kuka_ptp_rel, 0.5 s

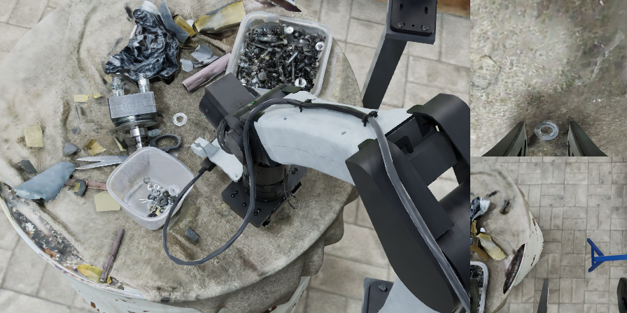R joints -13 77 99 -83 -7 -11, 278 -355 322, 49 0 -87, -1 -100 -1, 98. L joints -43 98 51 -44 0 -13, 191 130 12, -1 1 -100, -51 -86 0, 31. Camera 177 428 792, 8 -43 -90, -98 -18 0

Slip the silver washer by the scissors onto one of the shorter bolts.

L: PTP_REL {A1 -0.02, A2 -0.75, A3 -0.16, A4 0.39, A5 -0.15, A6 0.14}
L: GRIP(12.3)
